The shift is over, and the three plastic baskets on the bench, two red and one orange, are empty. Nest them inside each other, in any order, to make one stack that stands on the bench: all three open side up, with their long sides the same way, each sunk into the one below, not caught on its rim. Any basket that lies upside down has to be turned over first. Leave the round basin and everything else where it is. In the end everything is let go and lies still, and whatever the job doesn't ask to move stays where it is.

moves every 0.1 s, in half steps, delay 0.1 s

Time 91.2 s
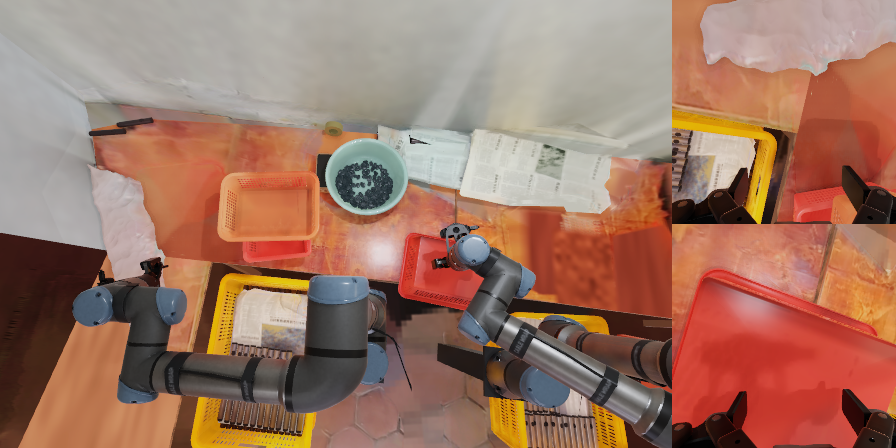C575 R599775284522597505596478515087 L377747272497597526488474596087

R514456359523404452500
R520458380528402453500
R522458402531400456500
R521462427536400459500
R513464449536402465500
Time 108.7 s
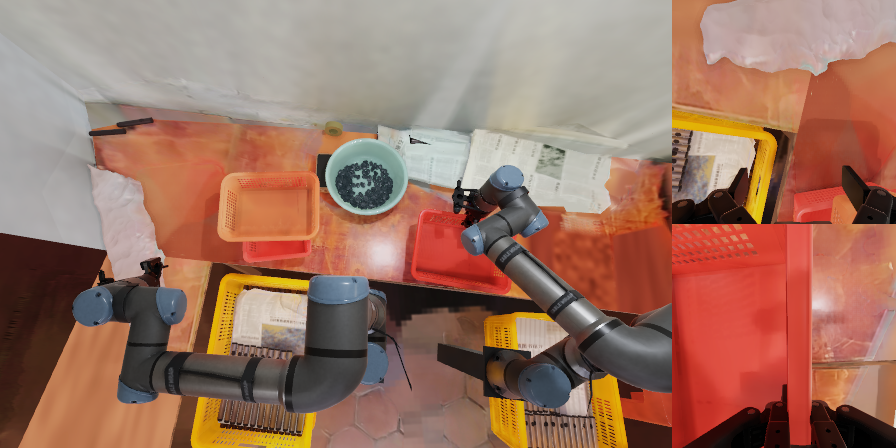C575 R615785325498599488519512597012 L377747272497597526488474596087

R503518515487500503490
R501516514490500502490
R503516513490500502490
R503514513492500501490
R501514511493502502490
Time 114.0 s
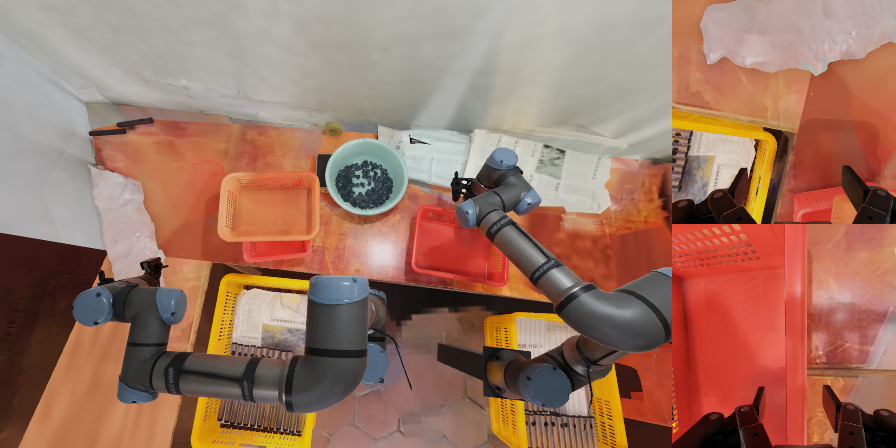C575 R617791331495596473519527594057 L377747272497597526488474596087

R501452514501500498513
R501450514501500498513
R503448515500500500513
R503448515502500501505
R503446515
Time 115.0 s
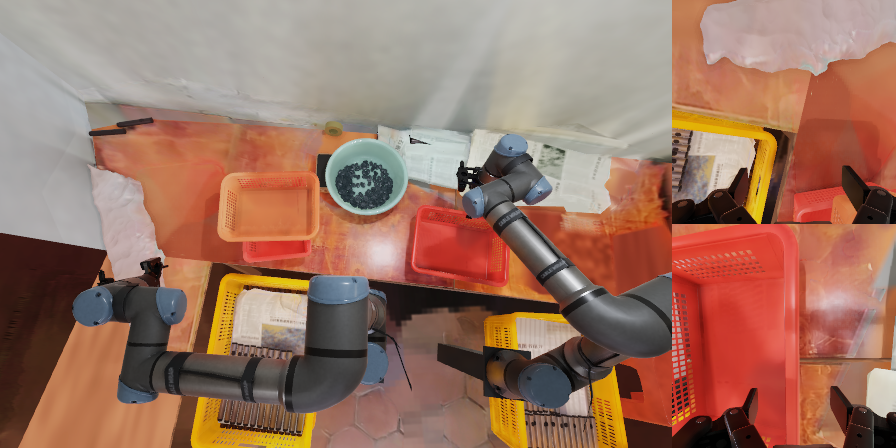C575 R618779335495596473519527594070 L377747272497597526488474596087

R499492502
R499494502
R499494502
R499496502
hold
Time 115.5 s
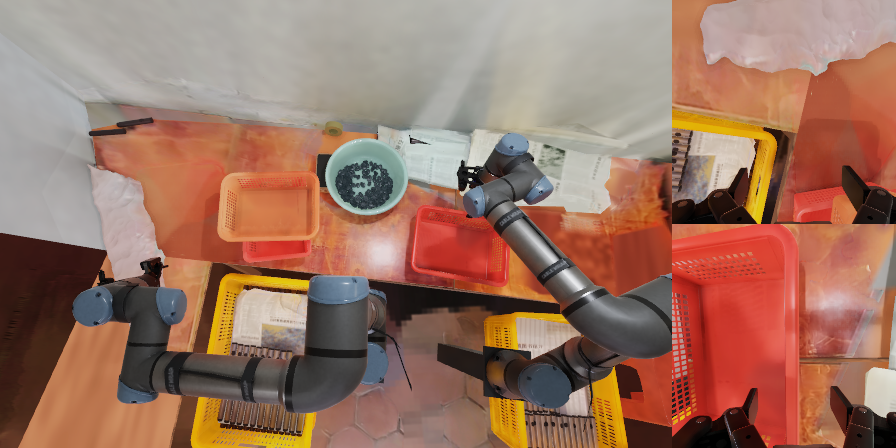C575 R618778335495596474519527594070 L377747272497597526488474596087

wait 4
R492500504500496500500
R469496516503486503500
R432488533508470506500
R384480551511452512500
R336472566517432517500
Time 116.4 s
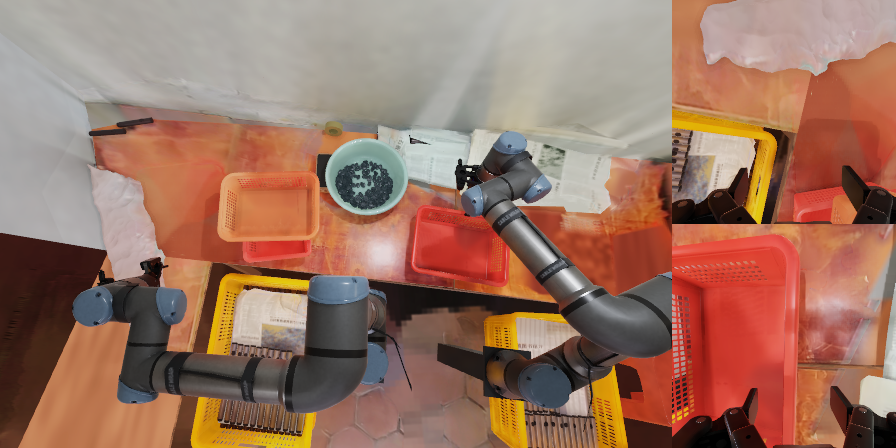C575 R614777337495597475514525596070 L377747272497597526488474596087

R287462575522414520500
R242454574527400524500
R288464555522418520500
R259460547524410522500
R233454534527402524500
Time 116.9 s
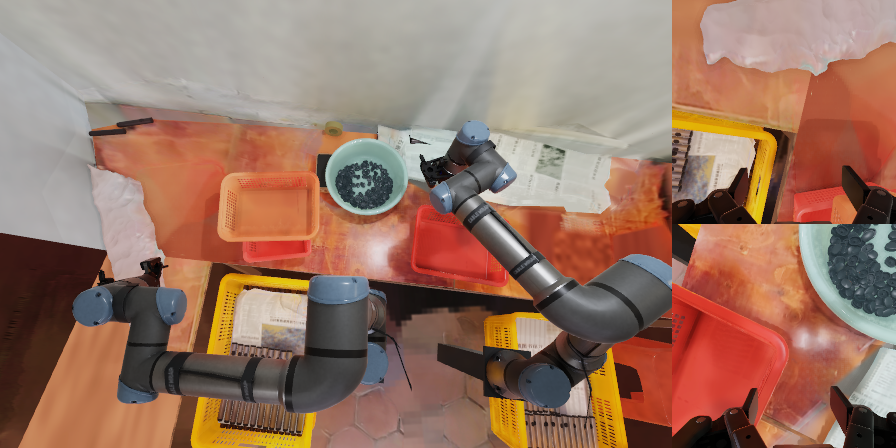C575 R581770348493598484467513594070 L377747272497597526488474596087

R282464522522420518500
R248458509525408520500
R225452491526400521500
R275462488522420518500
R252458472525412520500
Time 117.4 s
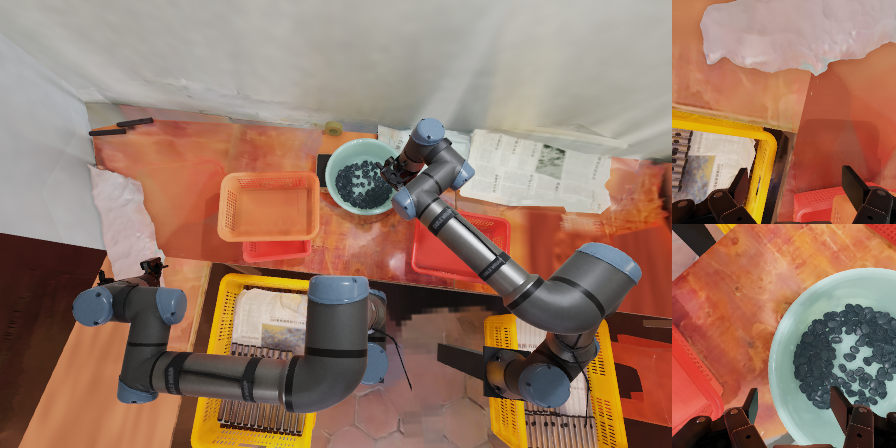C575 R543763350487599492427496568070 L377747272497597526488474596087

R242456453528408520500
R294466459521426515500
R284464443523422516500
R290464435523424516500
R295464429523426516500
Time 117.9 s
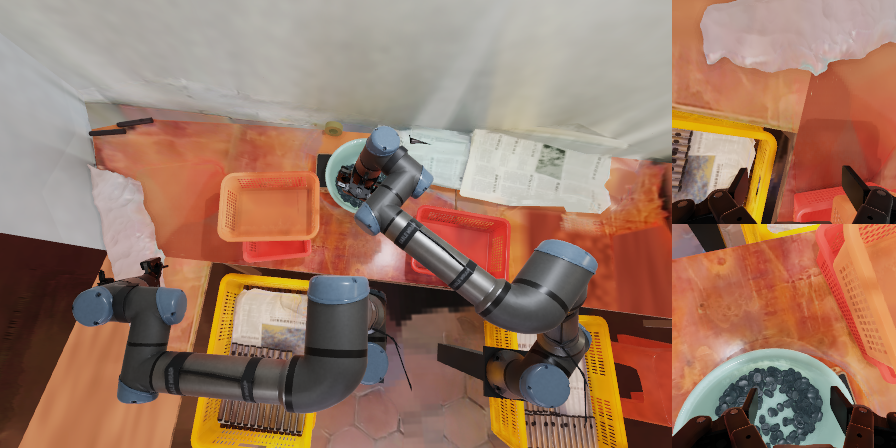C575 R513758345481598497408483535070 L377747272497597526488474596087

R316468428520434514500
R357476441515448510500
R405486459511466506500
R443494475506480505500
R473500486503490503500
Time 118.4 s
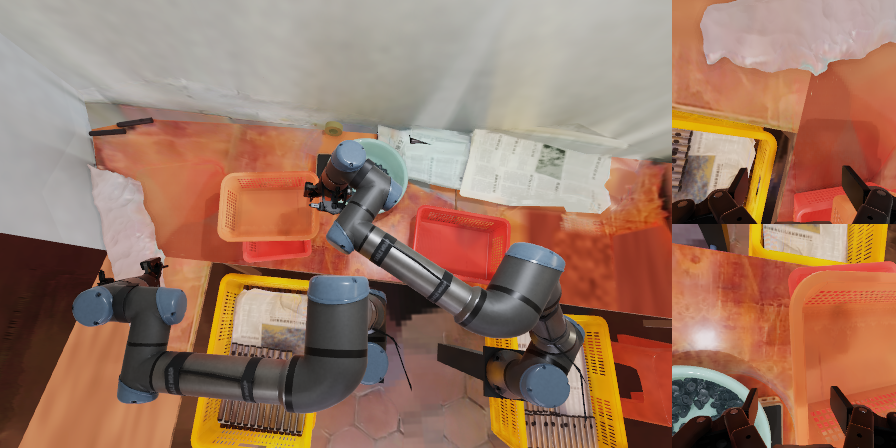C575 R489753336475597500403475503070 L377747272497597526488474596087

R487502494
R493504497
R497504497
R497506497
R498504499
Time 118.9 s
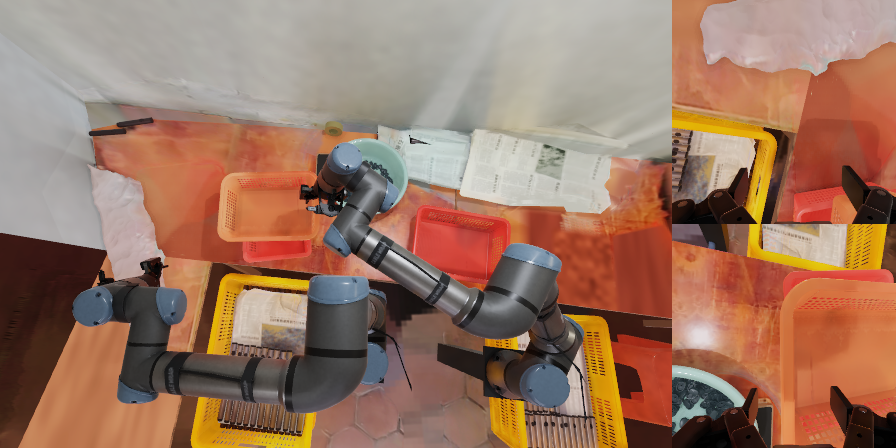C575 R486752335474597500403474500070 L377747272497597526488474596087

R500504500
R500504500
hold
hold
hold
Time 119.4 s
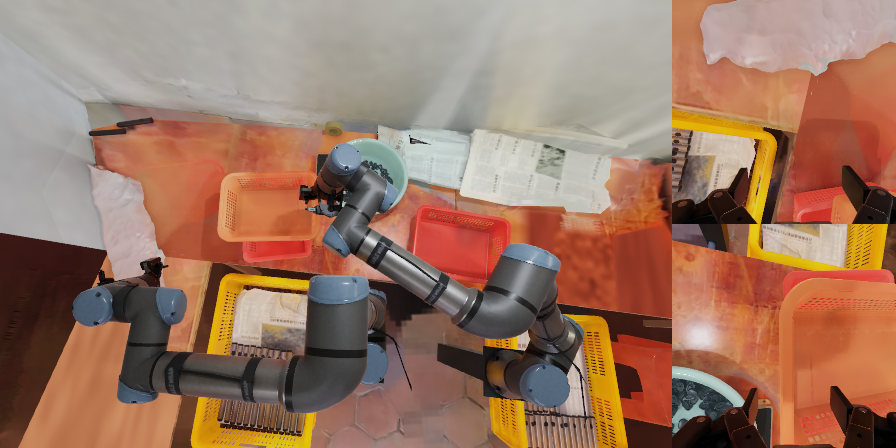C575 R486753335474597500403474500070 L377747272497597526488474596087

hold
hold
R503510503500500500485
R505522507498500499485
R505532509500500497485
R501540508
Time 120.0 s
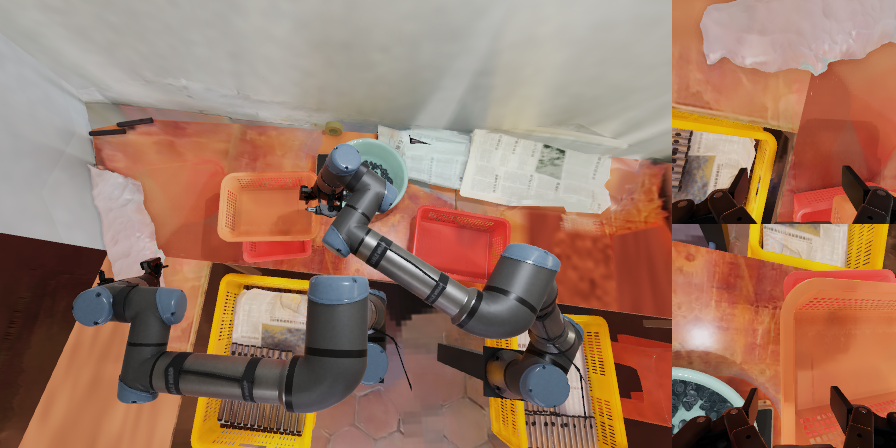C575 R486754335474597500403474500061 L377747272497597526488474596087

R497544507500500500475
R493546505500500500481
R491548505500500500481
R489548504500500500481
R490542502500500500491
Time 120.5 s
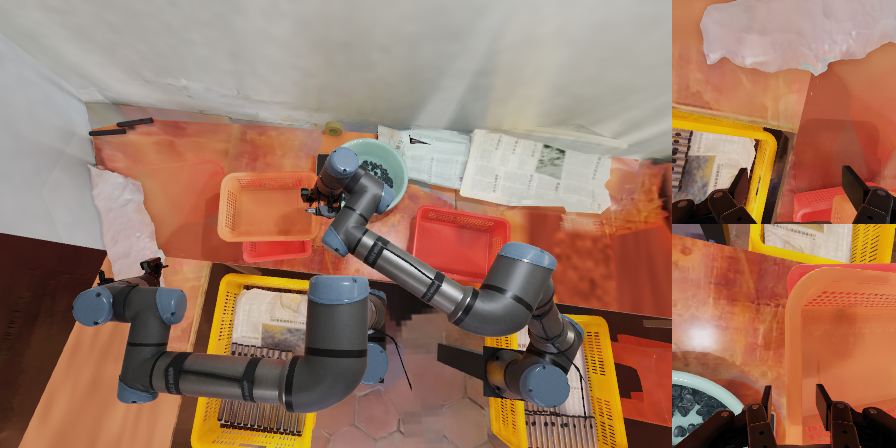C575 R486760336475597499403475500040 L377747272497597526488474596087

R492534501500500500494
R493526499500498500494
R496518499500498500464
R496512499500498500464
R497506500500500500468
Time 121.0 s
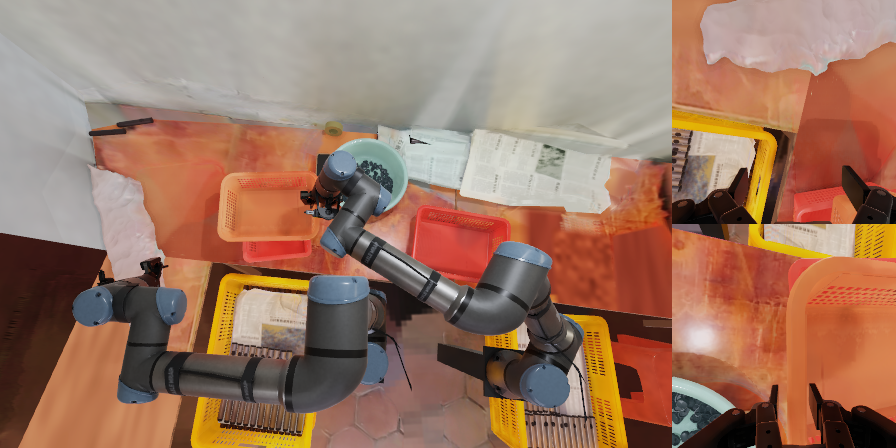C575 R484765336475597499403475500031 L377747272497597526488474596087

R498504499500500500470
R498502499500500500481
R498502499502500501488
R500502500502500501488
R500500500500500500488
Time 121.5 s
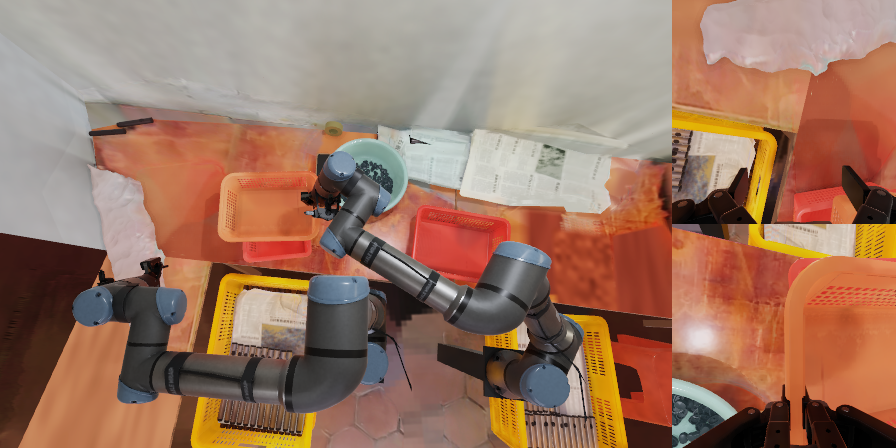C575 R484766336475597499403475500012 L377747272497597526488474596087

hold
hold
hold
hold
R499486502
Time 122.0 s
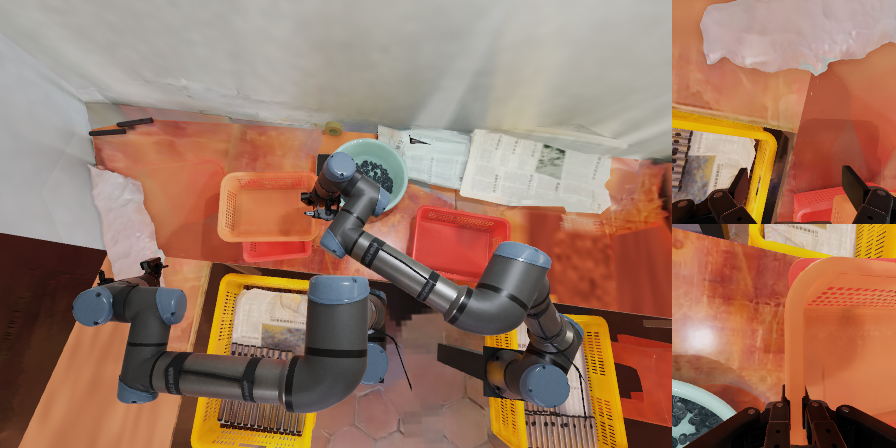C575 R484766336475597499403475500012 L377747272497597526488474596087

R499474502
R499470502
R503464500
R506458499
R510454498
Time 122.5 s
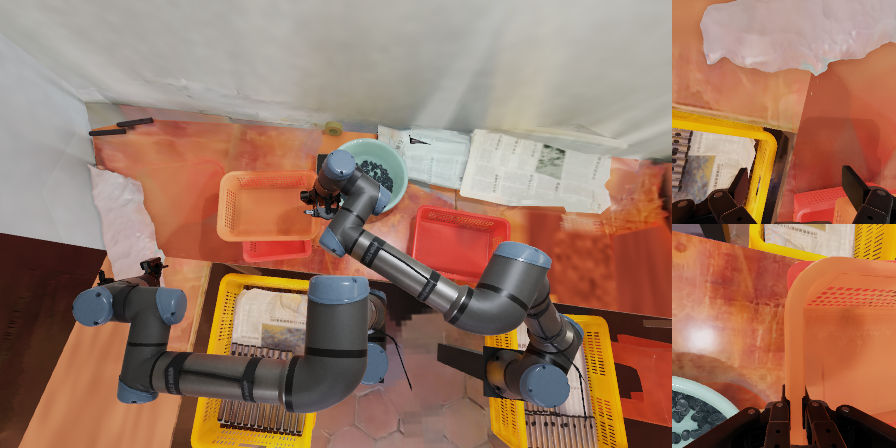C575 R484763336475597499403475500012 L377747272497597526488474596087

R511450496
R511448496
R512448494
R514448496
R510460498
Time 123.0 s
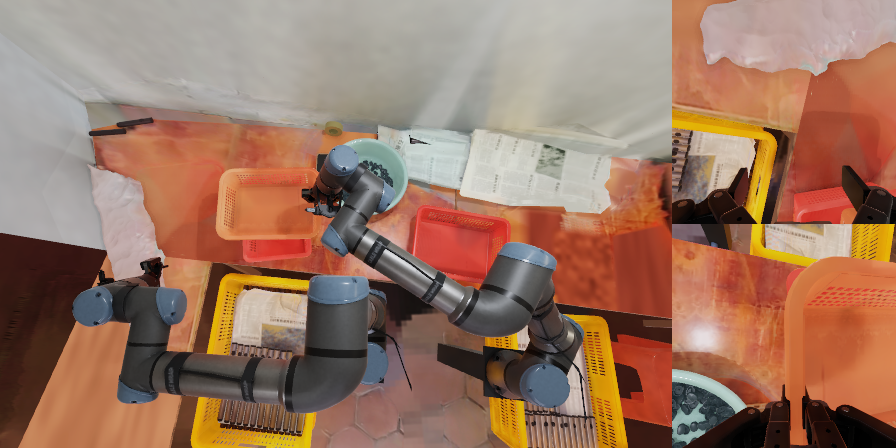C575 R486756335476597499403476500012 L377747272497597526488474596087

R507470498
R503482500
R500488500
R500492500
R500494500
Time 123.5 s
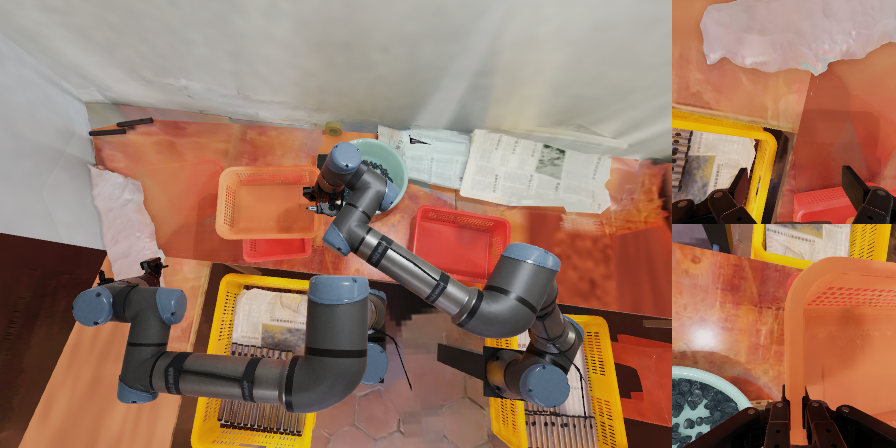C575 R487753335476597499403476500012 L377747272497597526488474596087

R500496500
hold
hold
hold
hold
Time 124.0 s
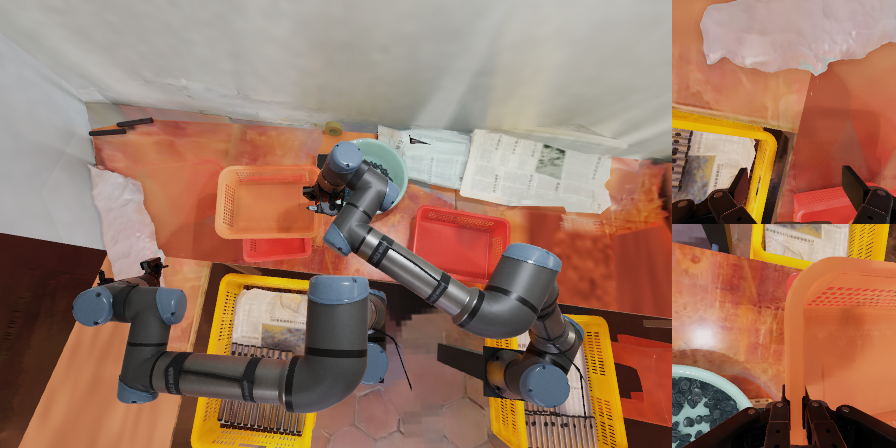C575 R487752335475597499403475500012 L377747272497597526488474596087

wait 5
R511500509
R542498531
R592496567501502498490
R659492606503502497490
R731488641502504494490
R700490618
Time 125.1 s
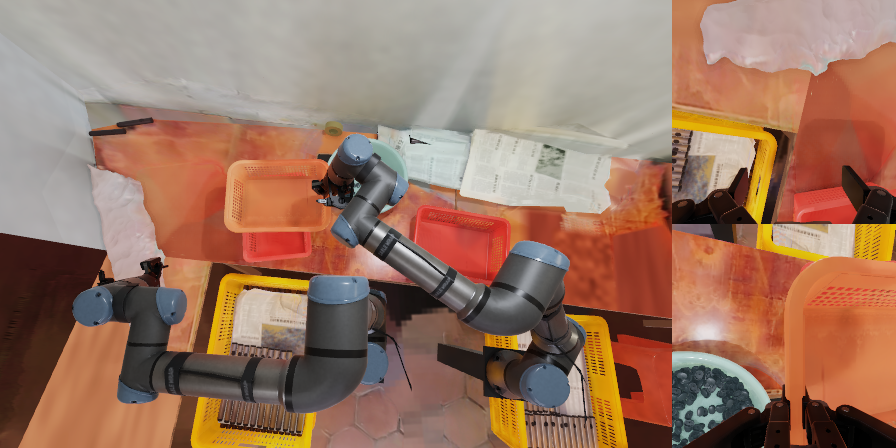C575 R500752344476597500403476500012 L377747272497597526488474596087

R756488632501504496490
R695492596
R765490609500504497490
R708492581
R790490590498506496490
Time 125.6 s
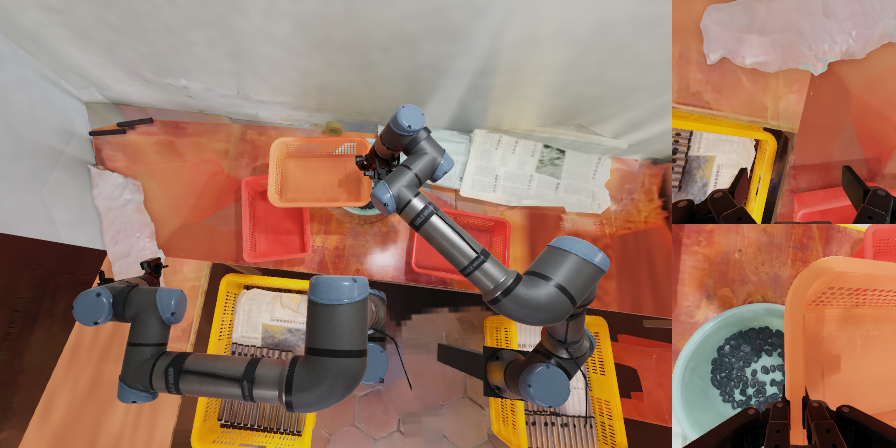C575 R535750362478597501403478502012 L377747272497597526488474596087

R729492567
R816490568498506496490
R748492546
R834492539498506496490
R761494524
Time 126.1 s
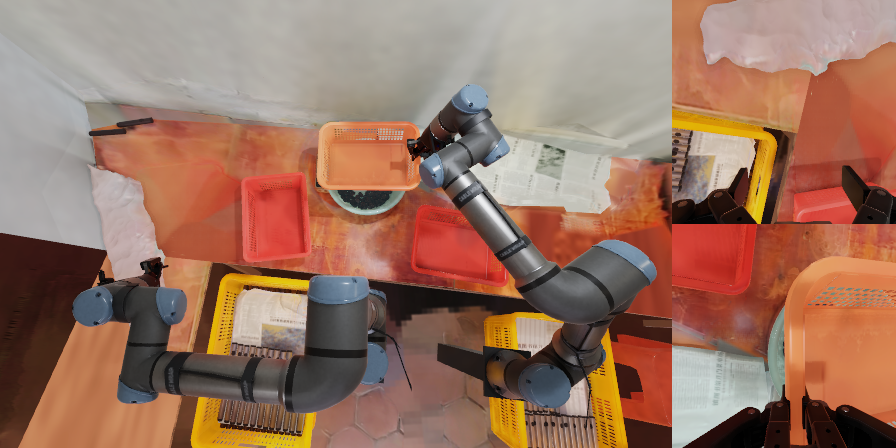C575 R571749372479598501402479505012 L377747272497597526488474596087

R845494504498506499490
R767494495
R846494466497506500490
R765496465
R697496469
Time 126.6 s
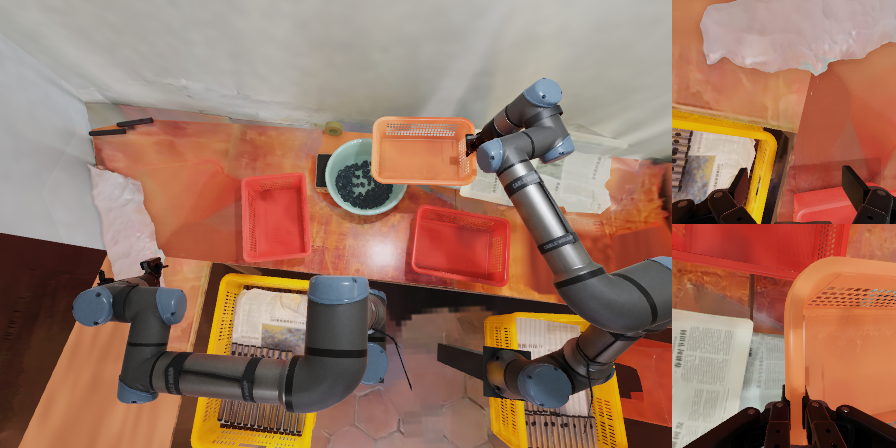C575 R617748373480598500402480508012 L377747272497597526488474596087

R758496436497504500490
R699498445
R789498397499506502490
R728498412
R788500363499506504490
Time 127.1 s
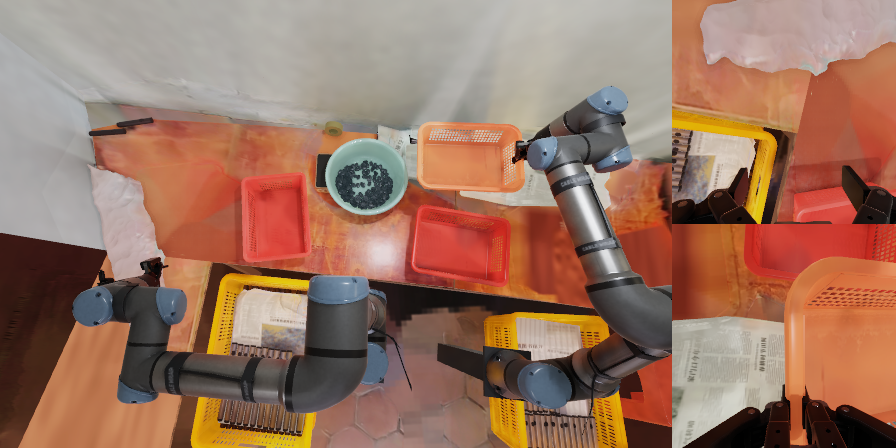C575 R658748363480598500403480511012 L377747272497597526488474596087

R720500387499506504490
R763502337499506504490
R698502370499506504490
R730504321499506504490
R671502358499506504490
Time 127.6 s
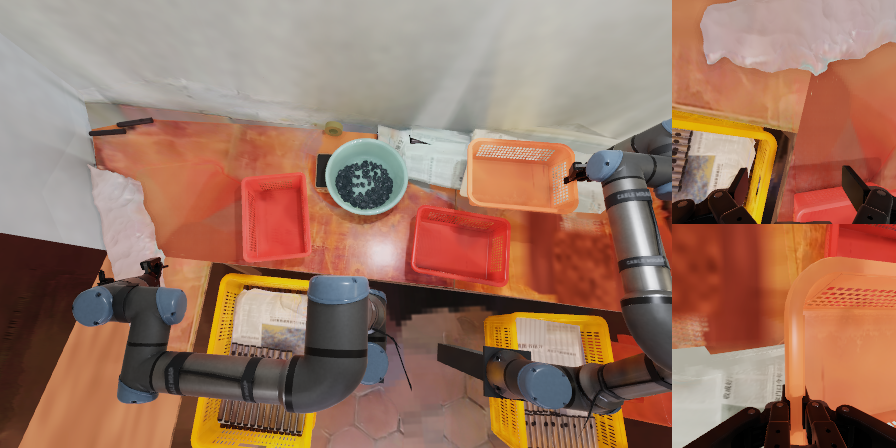C575 R694748343478598500403478514012 L377747272497597526488474596087

R693504312501506506490
R641504354501504506490
R658506314502506507490
R658508286502506507490
R626506322503506505490
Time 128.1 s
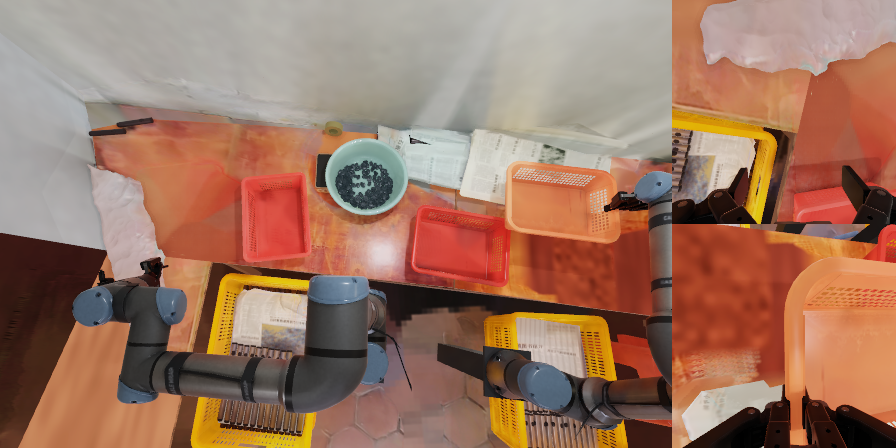C575 R719749318475597501404475516012 L377747272497597526488474596087

R619508305503506505490
R602508307503506505490
R589508310503506505490
R570508330503506505490
R550506368503504505490
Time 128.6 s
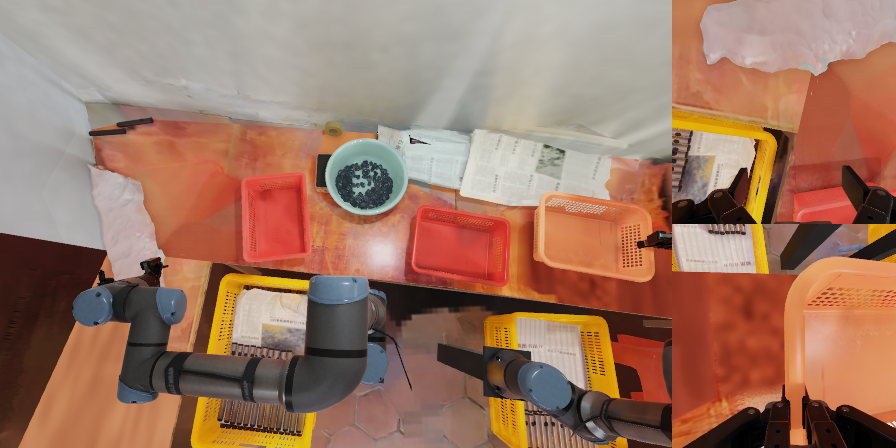C575 R735750292473596503406473519012 L377747272497597526488474596087

R529504413
R516504449
R507502475
R503502487
R501500496
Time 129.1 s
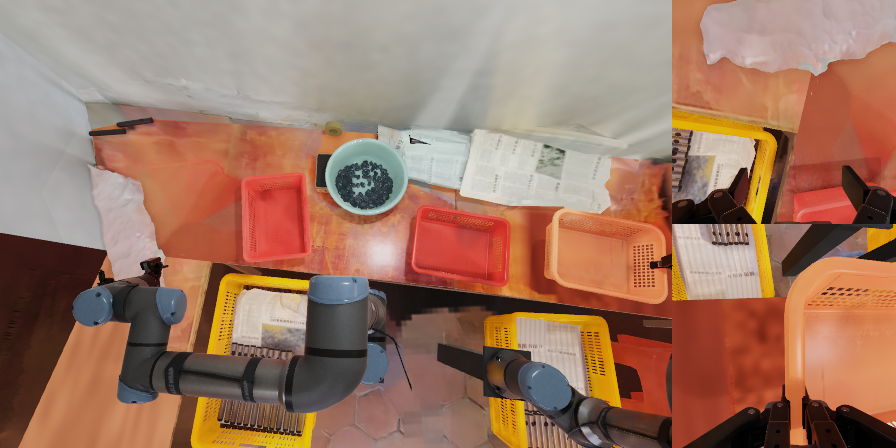C575 R740750279471596505406471520012 L377747272497597526488474596087

hold
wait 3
L509504508
L537516525
L579534549
L629556576500502500500
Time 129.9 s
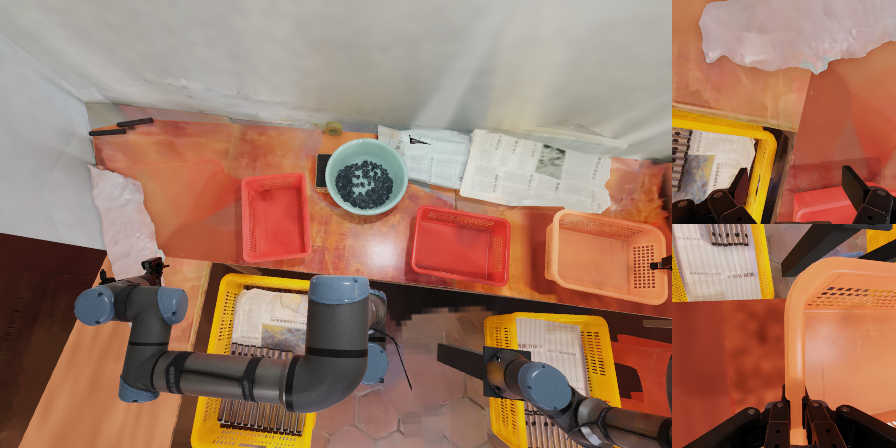C575 R740750278471596505407470520012 L378747273497597526488474596087

L679578593
L724600602500504500500
L685582580
L708592573500506500500
L724600563
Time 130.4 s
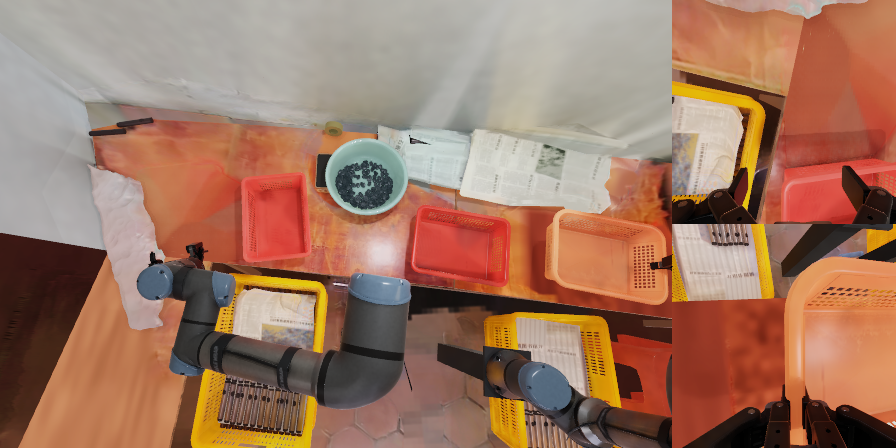C575 R740750278471596505406471520012 L406760287498597526489474596087

L678580547
L695588539
L691588528499504502500
L684584520
L652570512
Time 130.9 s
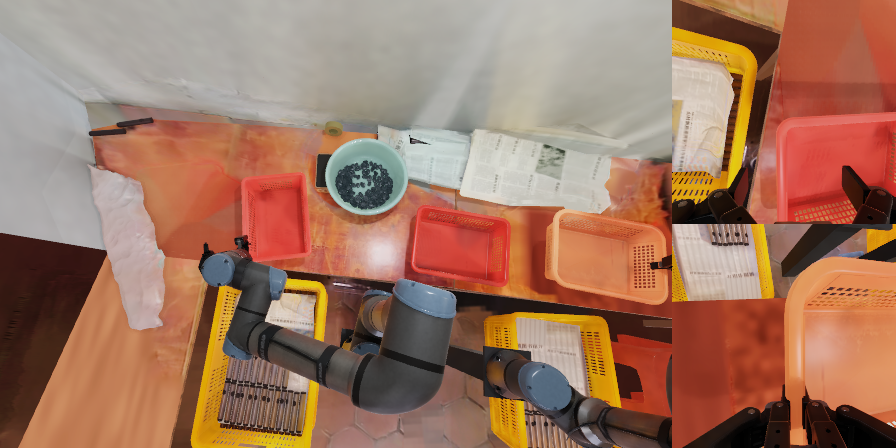C575 R740750278471596505406471520012 L432772293498597526491474596087

L605548507
L563530502
L533516501
L516506500
L507502501
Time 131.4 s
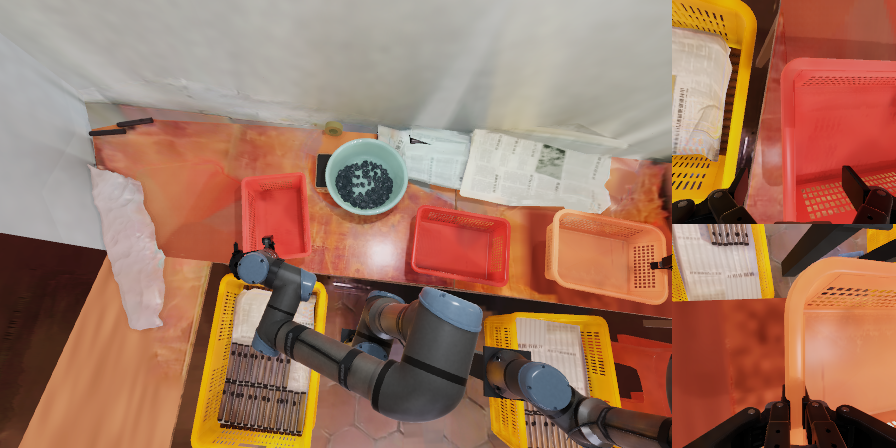C575 R740750278471596505406471520012 L448779295498597525492475596087

hold
hold
hold
hold
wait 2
L503512500501500498467
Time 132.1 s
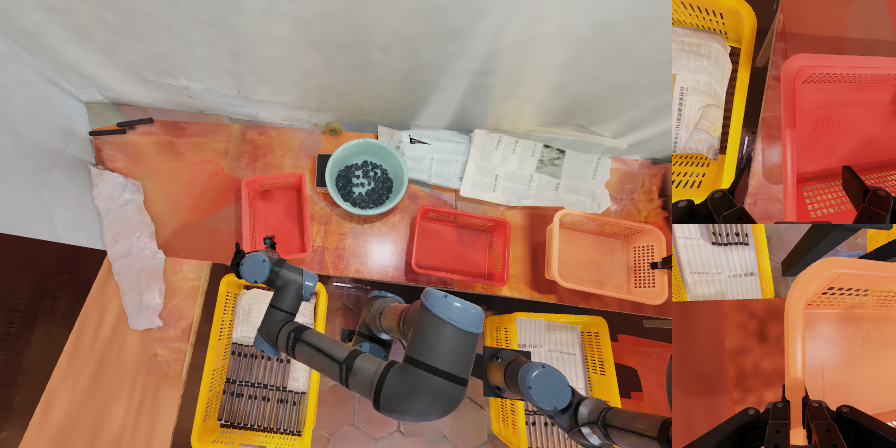C575 R740750278471596505406471520012 L449779295498597525492475596087

L506522502501498498467
L506526502501498498467
L506534505
L504538508501498498460
L502544510501500498471
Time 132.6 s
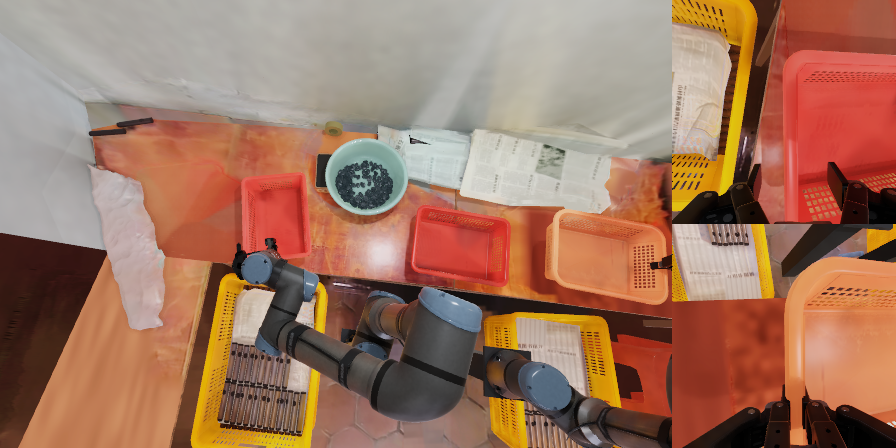C575 R740750278471596505406471520012 L449782295498597526491474596054

L503546513500500500482
L501548514500500500482
L501540511500500500489
L501532508500500500493
L501526506500500500494
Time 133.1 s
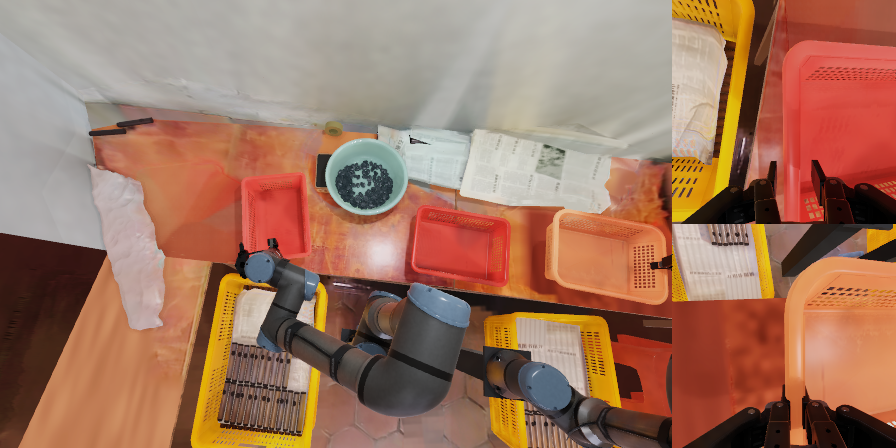C575 R740750278471596505406471520012 L449788297498597526491474596036

L500518503500500500464
L502512501500500500464
L502508501500500500467
L500506500500500500470
L500504500500500500479
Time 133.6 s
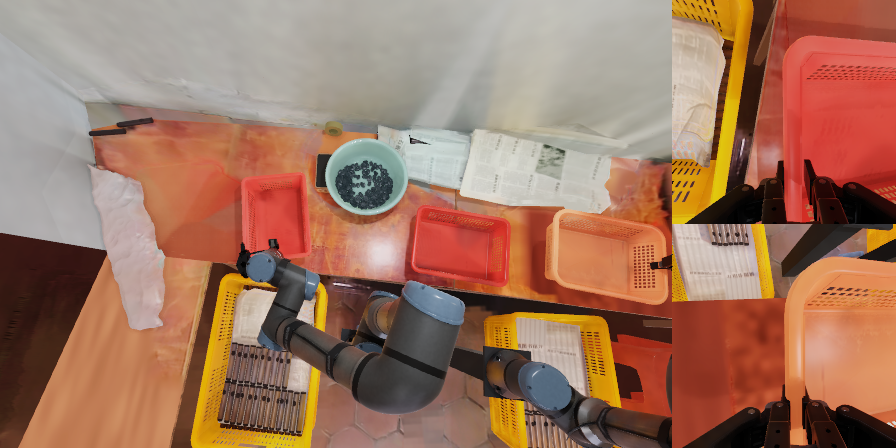C575 R740750278471596505406471520012 L449790297497596526492474596017

L500504500501500498487
L500502500500500497487
L501502498500500497487
hold
hold
hold
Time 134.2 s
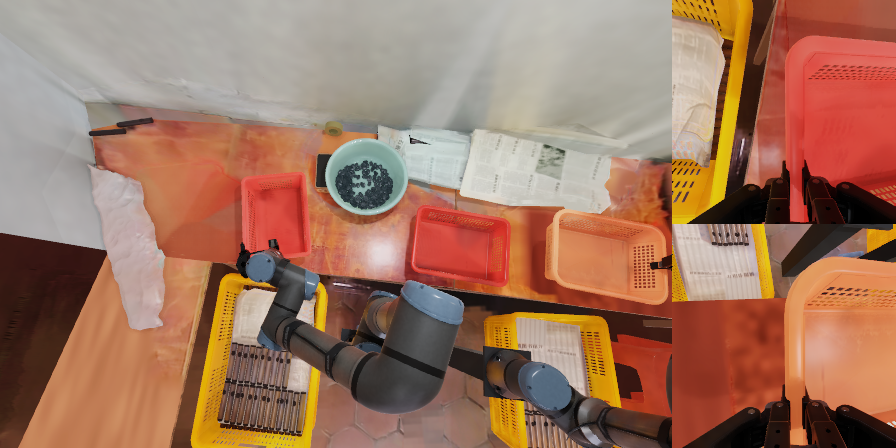C575 R740750278471596505406471520012 L449790297498596526492474596013

hold
L501490498
L501478498
L501472498
L501462498
L501456498
L504452495
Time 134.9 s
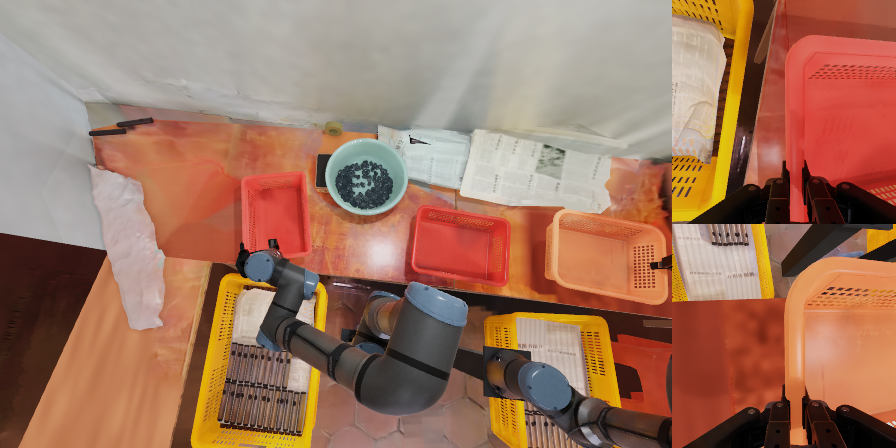C575 R740750278471596505406471520012 L450788297499597526491474596013

L503450493
L503448493
L505448491
L505448491
L503452493
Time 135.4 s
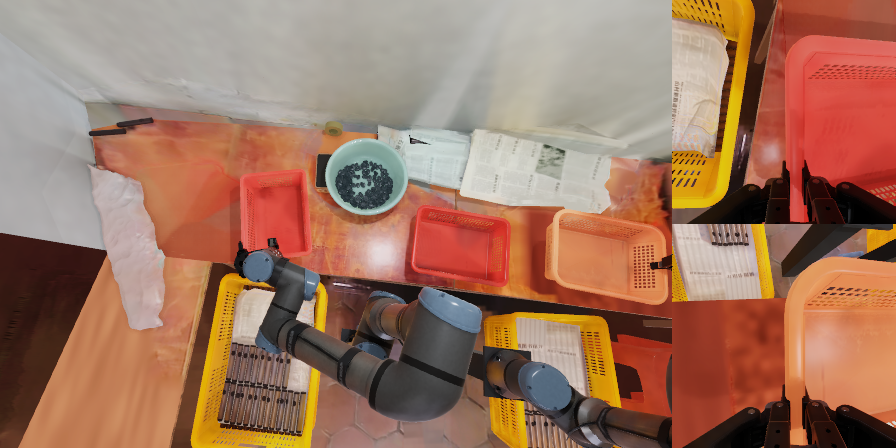C575 R740750278471596505406471520012 L451781296499597526491474596013

L503452493
L505452494
L505450494
L506450492
L506448492
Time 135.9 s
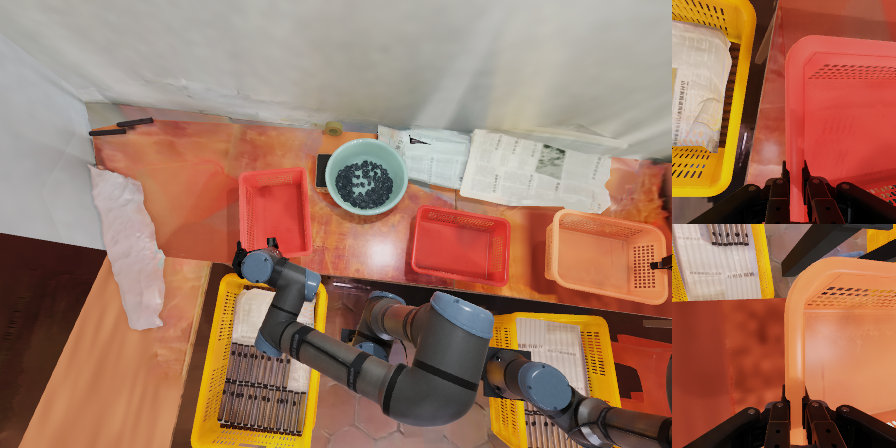C575 R740750278471596505406471520012 L451774295499597526491474596013

L506448492
L506448492
L505452494
L503452493
L505452491
